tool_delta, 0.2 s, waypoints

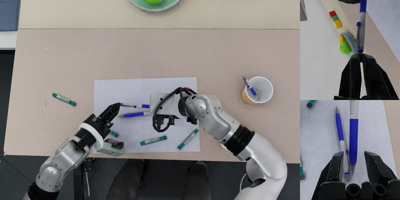R -22 809 128, -69 72 11, 5 -11 99, 28. L -121 749 119, 54 43 72, -48 86 -14, 5. Camera 864, -5 98 18, 100 5 0

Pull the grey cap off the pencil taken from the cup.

R492500499500502500493 L500500500500500500497
